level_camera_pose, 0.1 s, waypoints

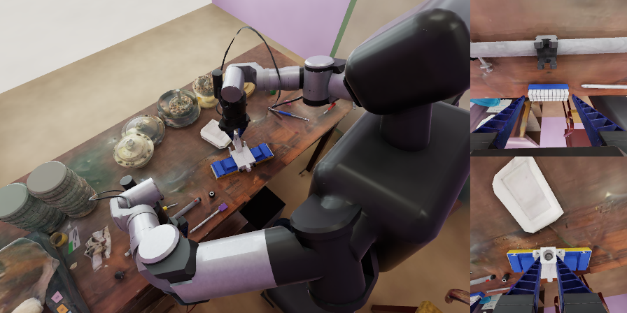R 6 819 609, -1 100 0, 91 1 40, 28. L -211 879 185, 16 97 -19, 76 0 65, 99. Camera 910, 0 85 53, 100 0 0
R501705402499600500591501540028 L447720296516597481576500565099

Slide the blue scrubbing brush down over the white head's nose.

R501705402500600501591500541001 L448723296517597481576500565100
